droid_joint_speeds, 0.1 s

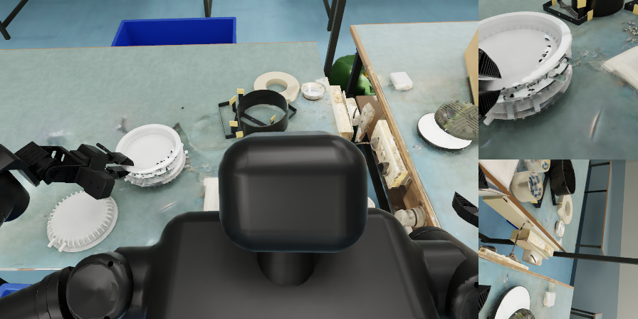R joints 35 -9 -72 -144 -31 40 68, 268 -433 144, 88 38 -28, 40 -91 4, 94. L joints 59 69 60 -119 -11 -27 -48, 388 365 75, 54 -40 -74, -60 43 -67, 12. Camera -155 44 769, 63 3 -78, 0 -100 -3

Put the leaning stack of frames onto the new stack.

[0.00, 0.00, 0.00, 0.00, 0.00, 0.00, 0.00, 0.00, -0.03, -0.02, 0.04, -0.02, 0.06, -0.02, -0.02, 1.00]
